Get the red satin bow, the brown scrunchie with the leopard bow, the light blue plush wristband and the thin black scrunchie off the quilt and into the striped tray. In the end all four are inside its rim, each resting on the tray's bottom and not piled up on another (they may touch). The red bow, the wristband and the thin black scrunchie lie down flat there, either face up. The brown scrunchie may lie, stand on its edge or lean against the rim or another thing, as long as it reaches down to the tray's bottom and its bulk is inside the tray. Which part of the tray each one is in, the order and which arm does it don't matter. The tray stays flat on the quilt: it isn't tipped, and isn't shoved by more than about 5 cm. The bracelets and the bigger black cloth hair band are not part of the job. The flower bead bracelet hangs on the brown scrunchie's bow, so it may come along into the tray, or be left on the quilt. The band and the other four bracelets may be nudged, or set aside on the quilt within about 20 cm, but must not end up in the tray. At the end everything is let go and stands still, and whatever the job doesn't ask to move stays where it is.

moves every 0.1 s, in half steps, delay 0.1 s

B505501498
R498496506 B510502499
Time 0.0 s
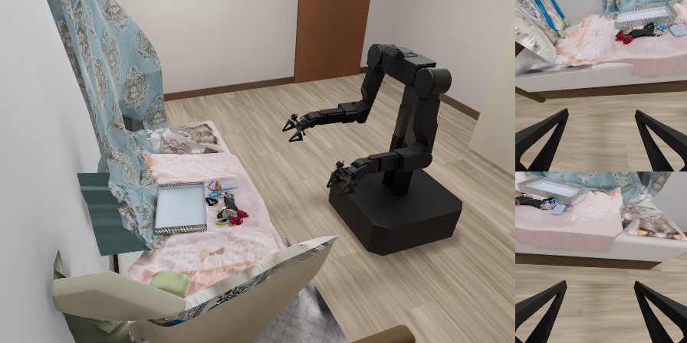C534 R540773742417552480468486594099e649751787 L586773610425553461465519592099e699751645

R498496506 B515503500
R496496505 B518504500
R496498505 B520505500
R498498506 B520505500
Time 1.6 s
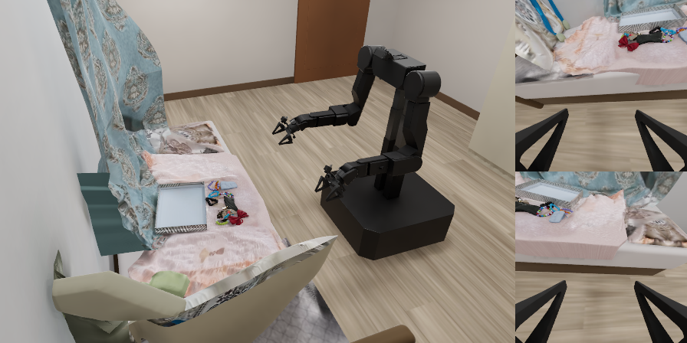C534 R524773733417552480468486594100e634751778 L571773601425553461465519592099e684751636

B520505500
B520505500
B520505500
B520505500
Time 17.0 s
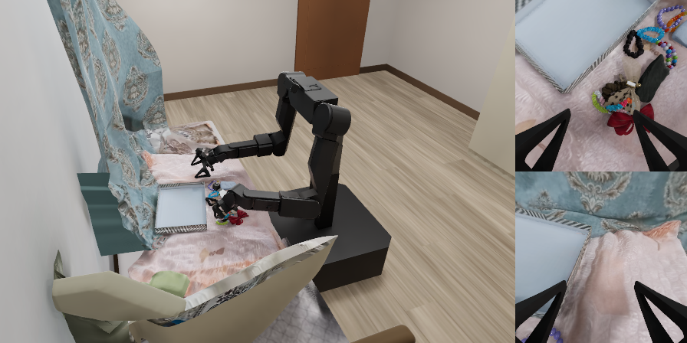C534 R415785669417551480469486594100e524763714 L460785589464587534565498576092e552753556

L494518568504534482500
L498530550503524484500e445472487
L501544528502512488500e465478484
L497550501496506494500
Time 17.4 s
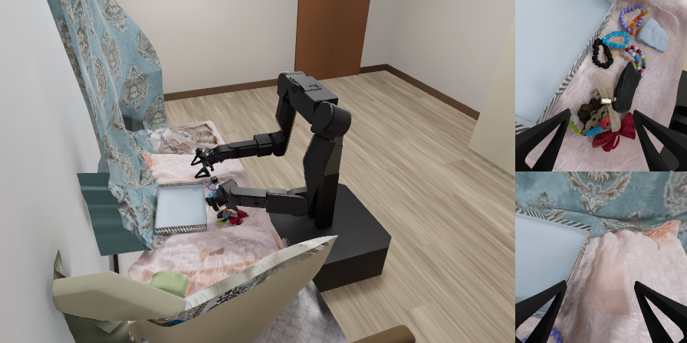C534 R415785669416551480469486594100e524763714 L459787603481588544580487559092e540750557

L501538485498498495500
L504520489
L502506494
L500504494
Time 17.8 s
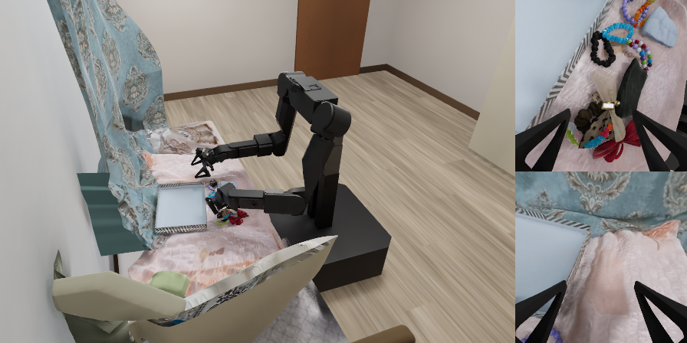C534 R415785670416551480469486594100e525763714 L458792603483588544580486559092e538748557

L502504494
L500504494
L499504496
L500502494
L500502494
L501504496
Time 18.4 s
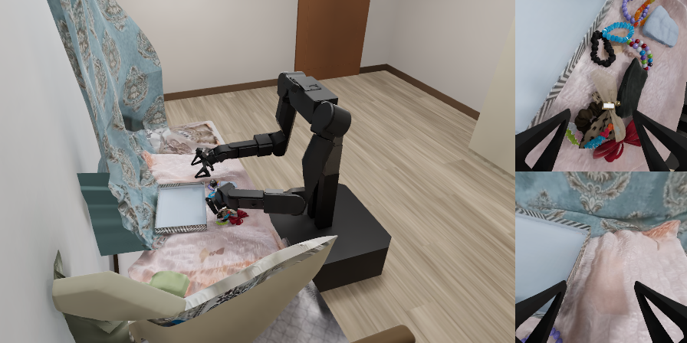C534 R415785670416551480469486594100e525763714 L458792603484589543580486559092e538748557

hold
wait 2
L511504499498498499500
L522506497497496501500
L522514499
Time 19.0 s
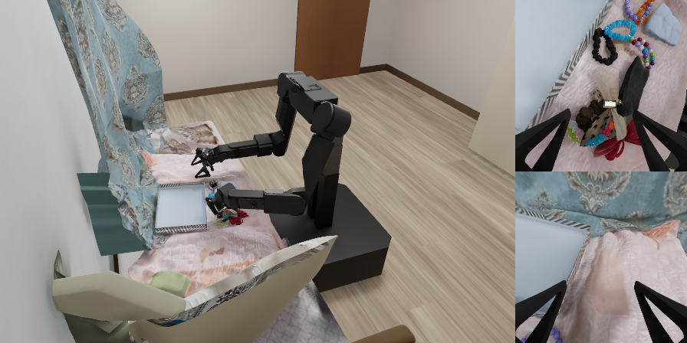C534 R415785670416551480469486594100e525763714 L458792602483589542579486560092e538748556

L519526506
L508526507
L507528504e501500498
L509534505e498500499
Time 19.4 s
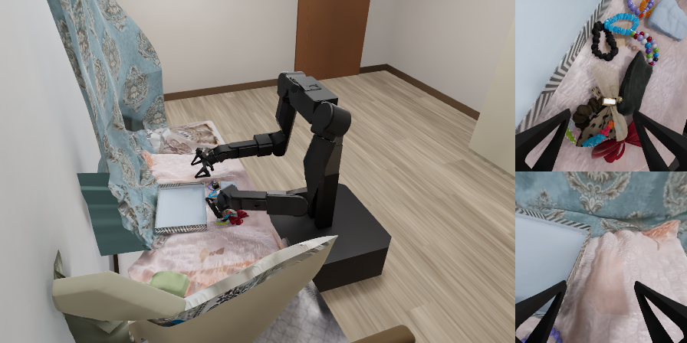C534 R415785670416551480469486594100e525763714 L460795602481589542579488560092e541749556

L509536499
L503532497
L501532498
L499520502501500498495
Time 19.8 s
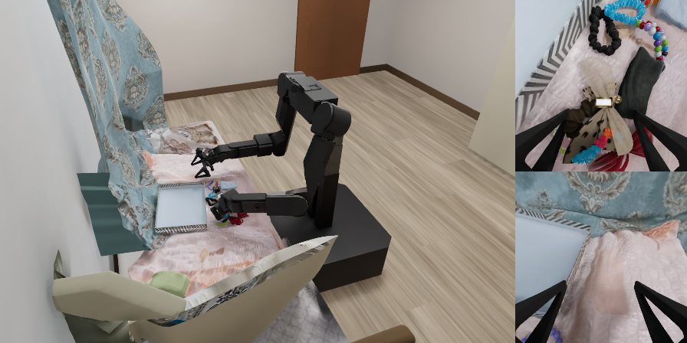C534 R415785670416551480469486594100e525763714 L461800602482589542579488560092e540749556

L503514503499500496495
L508514507499500496492
L508512507499500496492
L508512507499500496492
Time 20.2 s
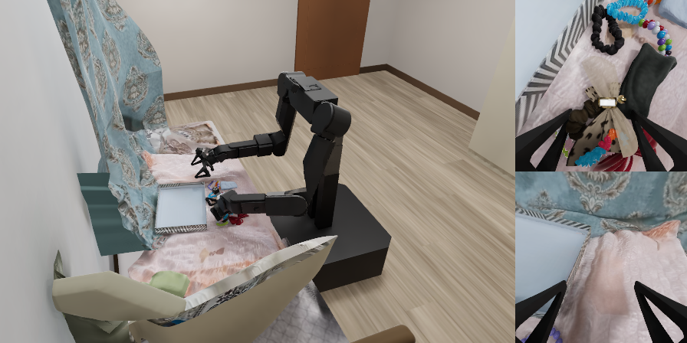C534 R415785670416551480469486594100e525763714 L460801601482589542579488560084e540748555

L506512508501500498492
L505510504501500498492
L505510504499500497492
L503508503499500497492
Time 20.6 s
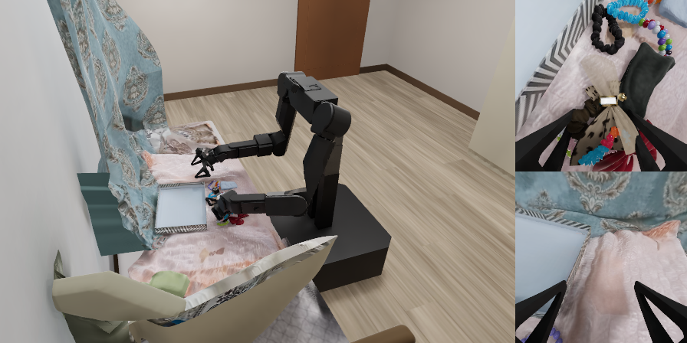C534 R415785670416551480469486594100e525763714 L460801601482589542579488560074e540748555

L503508503501500498492
L503508503501500498492
L505508504501500498506
L505508504
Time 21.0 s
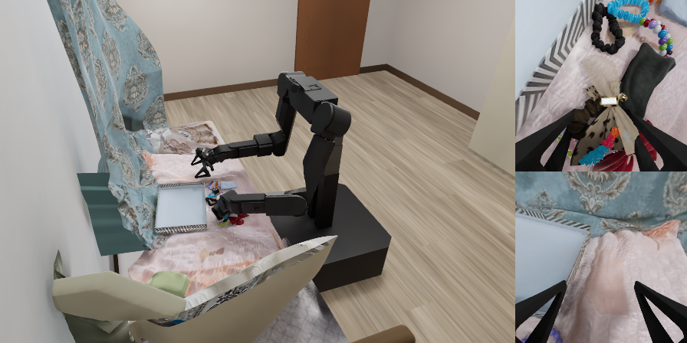C534 R415785670416551480469486594100e525763714 L460801601482589542579488560073e539748555

L494498494
L483490482
L478474478
L474456478
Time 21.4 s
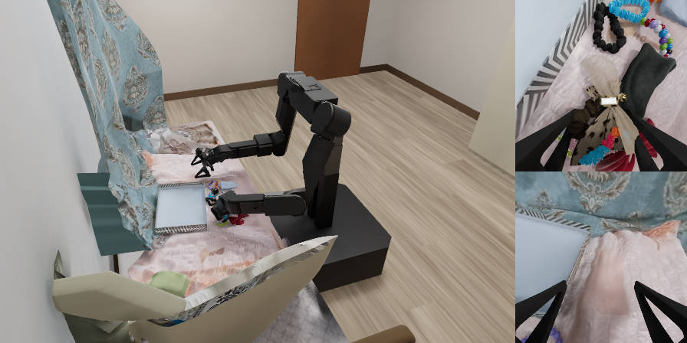C534 R415785670416551480469486594100e525763714 L459801600484590542579486560073e538747555

L479430495
L478406501501500509500
L487406508502502513500
L494418506502502513500
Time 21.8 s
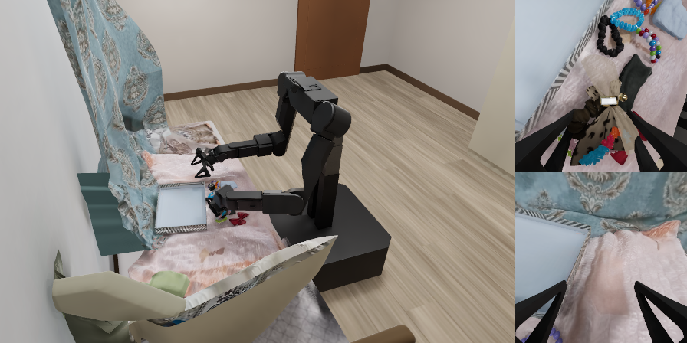C534 R415785670416551480469486594100e525763714 L458792599488591541578483561073e537746554

L498448499503500510500e505486472
L497470497503500510500e502486475
L499486491496504505500
L492482499500502506500
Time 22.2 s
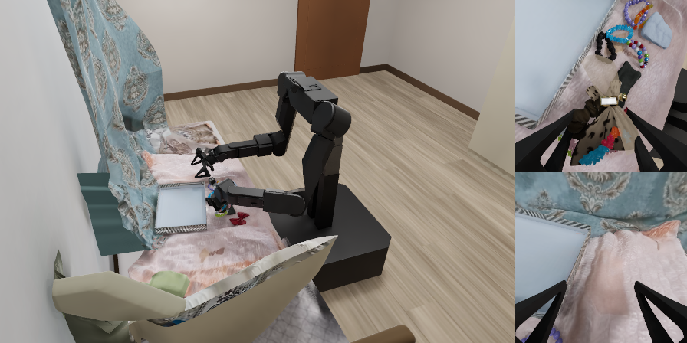C534 R415785670416551480469486594100e525763714 L459785599485590541578484561073e537745551

L491480501502502507500
L493480502502502507500
L493484502500502506500
L496490499
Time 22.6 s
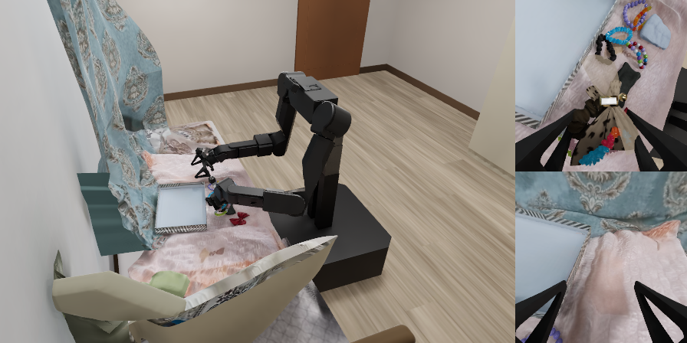C534 R415785670416551480469486594100e525763714 L458784599484590541578486561073e537744551

L498498495
L499500496
L501502498
hold
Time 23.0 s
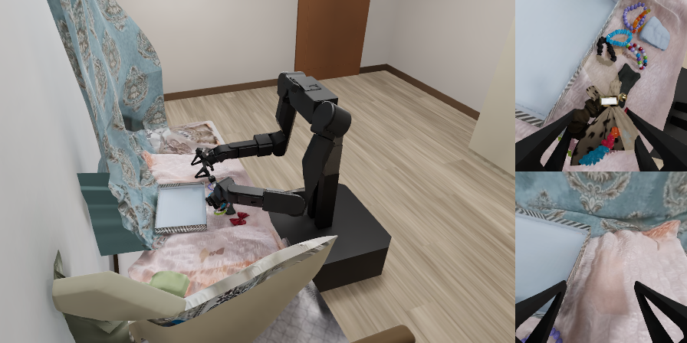C534 R415785670416551480469486594100e525763714 L458783599483590541579487560073e537744551

hold
L482502509499492502500
L463502515499484504500
L438498534500476506500
L415494556500470506500e445502551
L399496567502464507500e429498564
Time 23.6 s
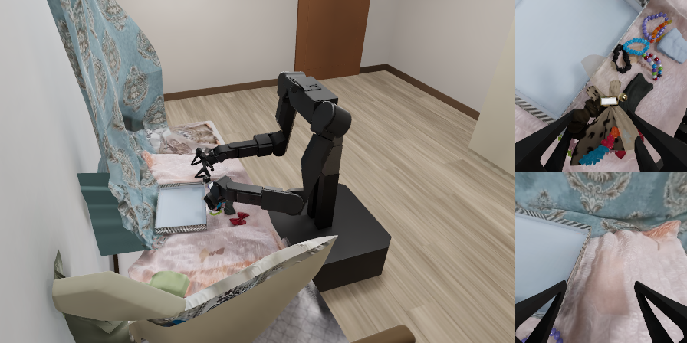C534 R415785669417551480469486594100e524763714 L449783600474590535568492573073e534744555

L393504560496462507500
L395510572499460504500
L398512575499460504500
L418520567499466502500
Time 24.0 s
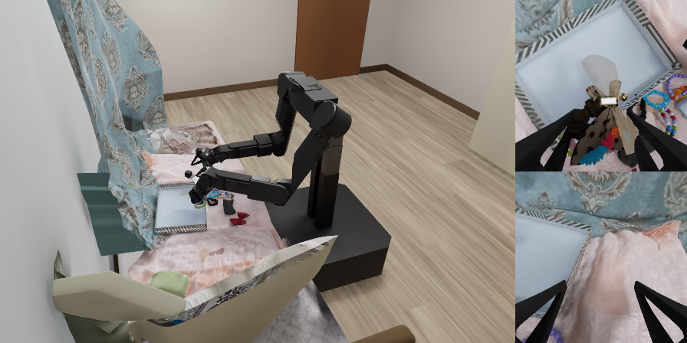C534 R415785669417551480469486594100e524763714 L426781608457588521542499591073e520742568

L438532557498470499500
L471564536498484495500
L494586530500498494500
L505586510499500491500
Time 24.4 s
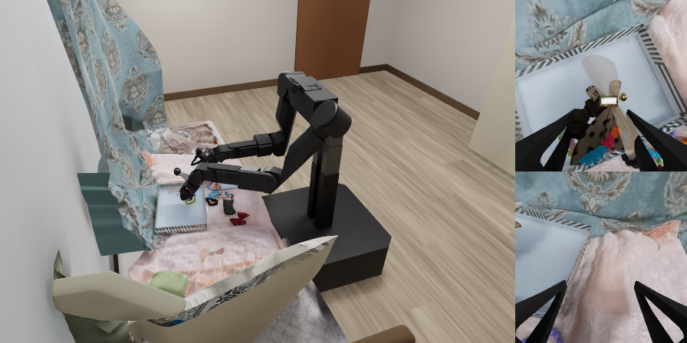C534 R415785669416551480469486594100e524763714 L413785616450586513526501597073e510738581

L508574509499500491500e480484514
L497550514
L496540511497504497500
L502528513498502495515
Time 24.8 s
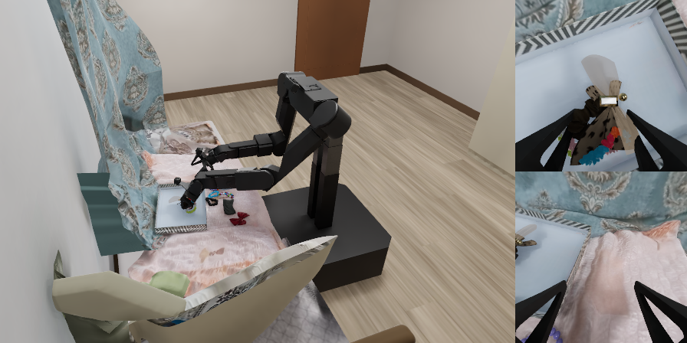C534 R415785670416551480469486594100e524763714 L412796615451586513525500597073e507736583

L507518517499502496515
L503508522501502498510
L504508520
L505508523
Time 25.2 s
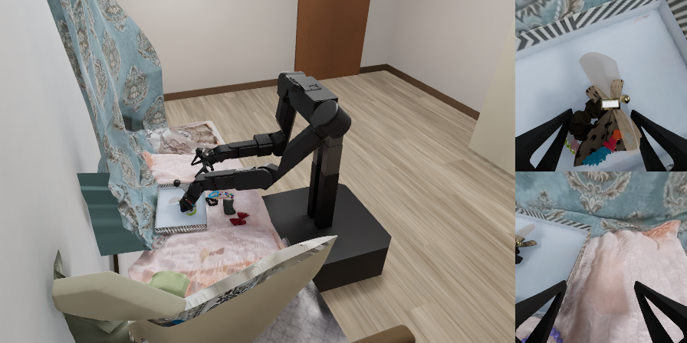C534 R415785670416551480469486594100e524763714 L412798614452587512525501597086e506735583

L503506522
L502506518
L504506508
L503506499
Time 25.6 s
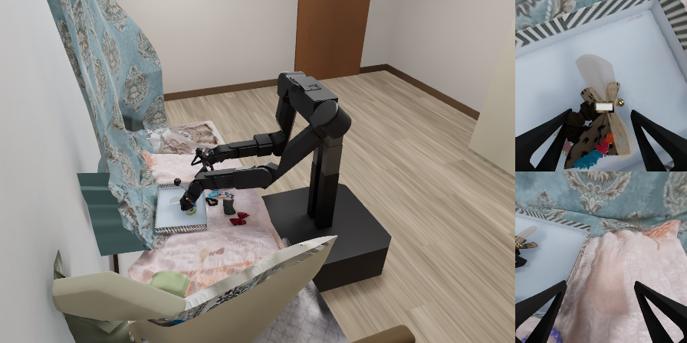C534 R415785670416551480469486594100e524763714 L412799617453587513526500597086e506735585

L502504501
L503504499
L502504501
L500504500
hold
L502504501
hold
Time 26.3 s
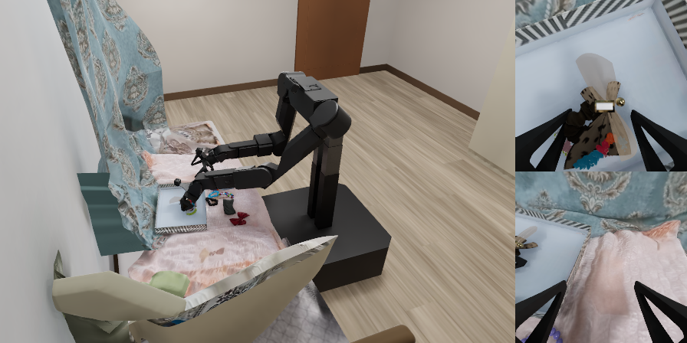C534 R415785670416551480469486594100e525763714 L413799617453587513526500597086e506735585

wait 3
R516502495500502494474 L492484499
R536502489501502485474 L483468494
R563498477499504478487 L481442494
R580490470498506474500 L480416495
